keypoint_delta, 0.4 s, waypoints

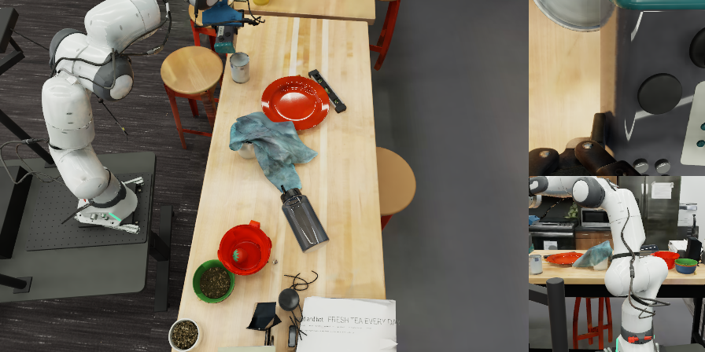R -141 890 1065, 0 98 19, -100 -1 5, 72. Camera 1040, 0 89 45, 100 0 0

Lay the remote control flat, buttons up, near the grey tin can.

R522508560469500492549502500
